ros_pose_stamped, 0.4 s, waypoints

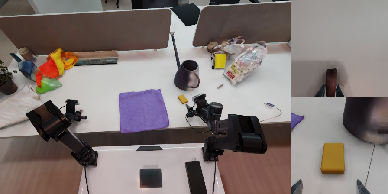R 285 -264 56, 82 36 -43, 40 -92 0, 58. L 276 429 11, 68 -11 -72, -16 -99 0, 11. Camera -194 7 847, 57 0 -82, -3 -100 -3
right_pose: {position: {x: 0.2848, y: -0.2637, z: 0.0560}, orientation: {x: -0.829, y: -0.172, z: -0.521, w: 0.111}}
right_gripper: {position: 0.0578}
left_pose: {position: {x: 0.2757, y: 0.4287, z: 0.0114}, orientation: {x: 0.925, y: -0.073, z: 0.371, w: 0.030}}
left_gripper: {position: 0.0114}

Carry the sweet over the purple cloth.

right_pose: {position: {x: 0.2840, y: -0.2546, z: 0.0571}, orientation: {x: -0.823, y: -0.195, z: -0.518, w: 0.125}}
right_gripper: {position: 0.0316}
left_pose: {position: {x: 0.2719, y: 0.4295, z: 0.0190}, orientation: {x: 0.928, y: -0.070, z: 0.366, w: 0.028}}
left_gripper: {position: 0.0000}
